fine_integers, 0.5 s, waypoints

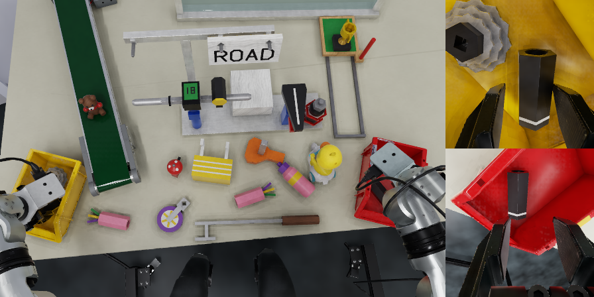R 261 -338 96, 19 -13 -97, 58 -79 22, 38. L 250 397 29, 20 -4 -98, -83 -54 -15, 39. Camera 138 14 821, 28 0 -96, -2 -100 0
26109,-33784,9611,27980,9282,2039,3808,24972,39665,2853,-26902,14674,-2992,3876

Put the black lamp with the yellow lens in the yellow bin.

26109,-33786,9611,27980,9267,2053,3852,25406,39095,9552,-25862,15766,-2436,3884
